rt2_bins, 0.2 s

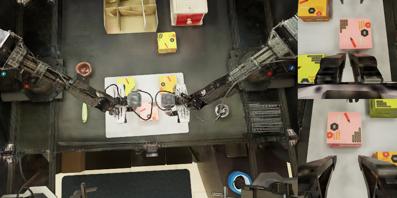R -163 -71 72, -1 57 -82, 100 3 1, 40. L -152 63 72, 0 -57 -82, -100 0 0, 4. Camera -312 13 1002, 20 -1 -98, -5 -100 0

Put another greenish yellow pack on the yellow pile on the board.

0 164 114 127 126 128 128 78 164 120 128 128 128 128 241
